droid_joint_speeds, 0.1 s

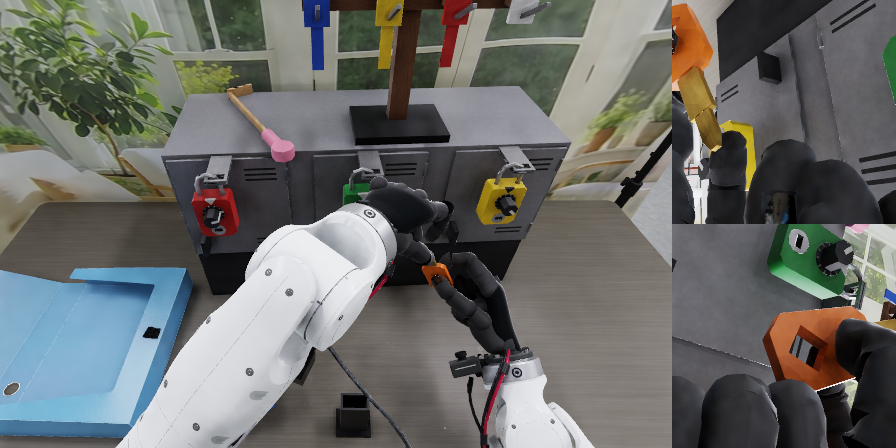R joints -99 -68 76 -87 -6 -43 -19, 444 -160 258, 25 88 40, -94 32 -12, 5, tips -25 -146 194, -15 -148 187, -16 -120 109, -5 -119 103, 9 -115 89. L joints 69 -88 -49 -111 86 4 -45, 445 -139 307, 0 -47 -88, 94 -31 16, 21, tips -30 159 176, -17 175 173, -9 140 101, 4 137 77, 16 137 66. Camera 78 -9 697, 73 0 -69, 0 -100 0

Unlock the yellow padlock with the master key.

[0.00, 0.00, 0.00, 0.00, 0.00, 0.00, 0.00, 1.00, 0.000, 0.000, 0.000, 0.000, 0.000, 0.000, 0.000, 0.000, 0.000, 0.000, 0.000, 0.000, 0.000, 0.000, 0.000, -0.12, 0.02, -0.17, -0.22, -0.15, -0.10, -0.37, 0.74, 0.000, 0.000, 0.000, 0.000, 0.000, 0.000, 0.000, 0.000, 0.000, 0.000, 0.000, 0.000, 0.000, 0.000, 0.000]
